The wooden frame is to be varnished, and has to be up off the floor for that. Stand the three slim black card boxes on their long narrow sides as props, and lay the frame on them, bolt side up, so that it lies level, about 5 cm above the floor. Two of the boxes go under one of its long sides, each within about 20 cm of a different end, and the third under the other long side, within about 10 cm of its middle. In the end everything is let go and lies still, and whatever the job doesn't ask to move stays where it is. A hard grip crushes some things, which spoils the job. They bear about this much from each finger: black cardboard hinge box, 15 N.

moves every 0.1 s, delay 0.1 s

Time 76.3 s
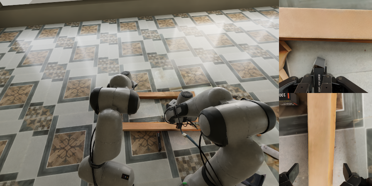C552 R563762377500600500499500600089e571609301 L471771434502600499600498502018e469633339

R501503500 L496500503
R502503500 L496500503
R502502500 L497500502
R502501500 L497500501
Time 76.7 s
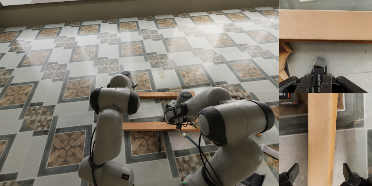C552 R563762377500600500498500600089e571609301 L470771434501600500600499501018e469633339

hold
hold
hold
hold
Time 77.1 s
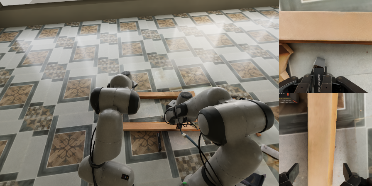C552 R564763377501600500498500600089e570609301 L469771435499600500600501501018e469633339

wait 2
L501500499500500499540
L501500499500500499540
L501500499500500499540
L501500499500500499540
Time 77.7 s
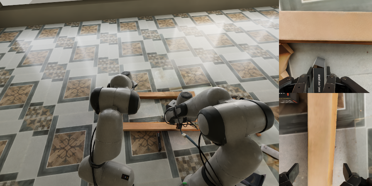C552 R564763377501600500498500600089e570609301 L469771435499600500600501501036e469633339

L501500499500500499540
L501500499500500499539
L501500499500500499529
L501500499500500499520
